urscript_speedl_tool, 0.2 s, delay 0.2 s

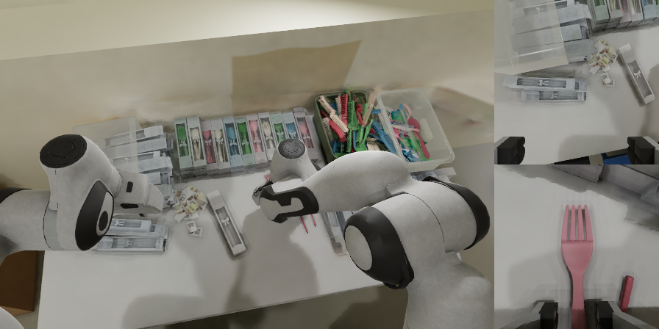R 130 1038 446, 0 100 0, 86 0 51, 28. L -263 747 270, 3 100 1, 100 -3 -1, 78. Camera 1062, 2 88 47, 100 -2 0

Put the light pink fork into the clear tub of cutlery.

speedl(in_tool([-0.001, 0.000, 0.003, 0.00, 0.00, 0.00]), a=5) # right
rq_move(164) # right
speedl(in_tool([0.000, 0.000, 0.000, 0.00, 0.00, 0.00]), a=5) # left
rq_move(0) # left
